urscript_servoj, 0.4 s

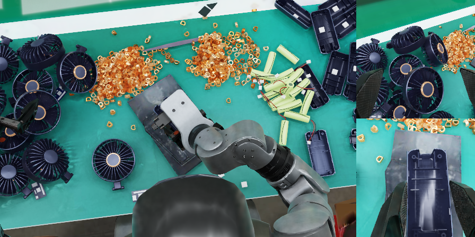R joints -29 -20 30 -27 80 72 -59, 247 -1 59, 54 35 -76, 55 -84 1, 43. L joints -15 57 33 -21 -19 75 -58, 295 271 180, 72 -34 -61, -40 -92 4, 82. Camera 69 15 905, 20 -3 -98, -12 -99 0
servoj([-0.5143, -0.3449, 0.5244, -0.4795, 1.3935, 1.2543, -1.0319]) # right
rq_move(122) # right
servoj([-0.2547, 0.9940, 0.5791, -0.3702, -0.3352, 1.3168, -1.0204]) # left
rq_move(0) # left

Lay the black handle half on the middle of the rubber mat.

servoj([-0.5121, -0.3483, 0.5390, -0.4686, 1.3495, 1.2356, -0.9942]) # right
rq_move(161) # right
